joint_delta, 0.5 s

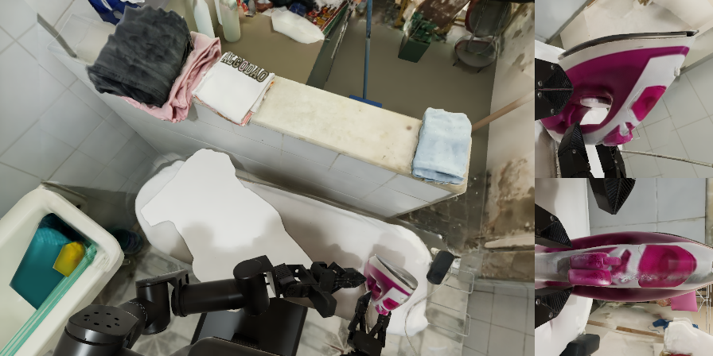R joints 50 -25 6 -99 -17 -40 -18, 260 -337 85, 98 -13 -18, -13 -99 0, 45. L joints -10 13 -62 -107 -25 20 -20, 297 -259 136, 33 -87 -36, -87 -13 -48, 0. Camera 233 13 1012, 29 10 -95, 33 -94 0

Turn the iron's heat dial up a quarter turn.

R503500500500501496500455
